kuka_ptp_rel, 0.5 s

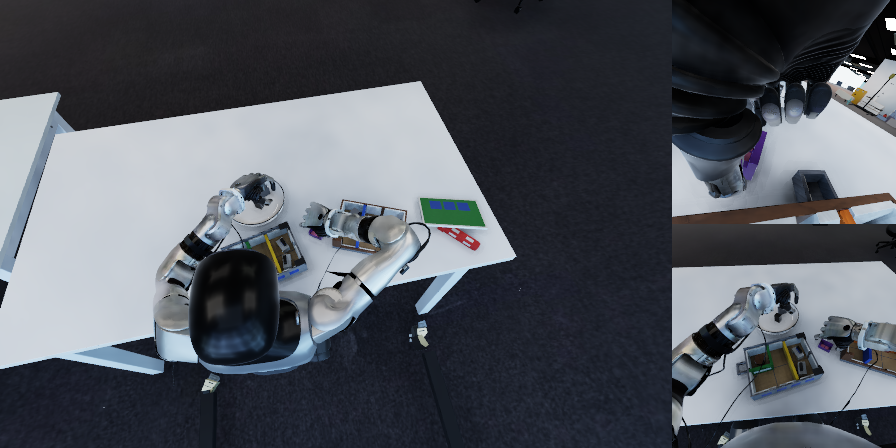R joints -91 -71 125 -13 -23 1 -11, 309 -129 32, 21 -14 -97, -55 -83 0, 60, tips -17 -60 136, -17 -135 132, 0 -81 80, 14 -82 76, 29 -85 72. L joints -49 26 -39 2 18 32 -30, 382 -14 119, 2 -54 -84, 95 -24 18, 27, tips -7 73 134, -10 113 132, 0 80 80, 14 84 74, 31 84 74. Camera -142 -125 831, 50 -6 -87, -14 -99 0

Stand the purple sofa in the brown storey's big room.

R: PTP_REL {A1 2.83, A2 2.03, A3 0.30, A4 1.47, A5 -0.71, A6 2.08, A7 -1.77}
R: GRIP(59.7)
L: GRIP(32.4)
